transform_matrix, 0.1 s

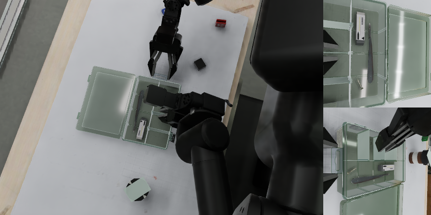R 280 -127 27, -5 76 -65, 100 7 0, 42. L 233 -6 39, 44 3 -90, 7 -100 0, 13. Camera 176 216 1103, 7 -22 -97, -96 -29 0
right matrix: -0.047 0.998 -0.052 0.280 0.645 0.070 0.761 -0.127 0.763 0.002 -0.646 0.027; gripper: 0.042
left matrix: 0.896 0.072 0.439 0.233 0.063 -0.997 0.035 -0.006 0.440 -0.003 -0.898 0.039; gripper: 0.013

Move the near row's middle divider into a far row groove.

right matrix: -0.047 0.998 -0.052 0.280 0.644 0.070 0.761 -0.127 0.763 0.002 -0.646 0.026; gripper: 0.028
left matrix: 0.896 0.072 0.439 0.233 0.064 -0.997 0.035 -0.006 0.440 -0.003 -0.898 0.039; gripper: 0.012
